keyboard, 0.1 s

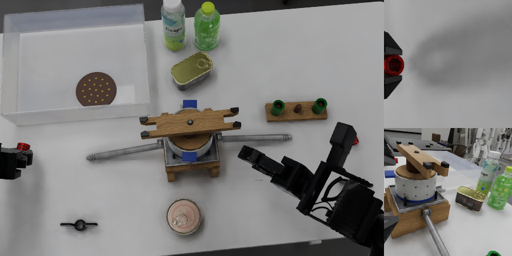R 117 874 246, -72 45 53, 49 87 -7, 65. L -386 983 282, 5 91 41, -99 0 13, 28. Camera 1034, 0 94 33, 100 0 0

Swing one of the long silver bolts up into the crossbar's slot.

R> d3 f8 w3 k3 e5 j2 L> x15
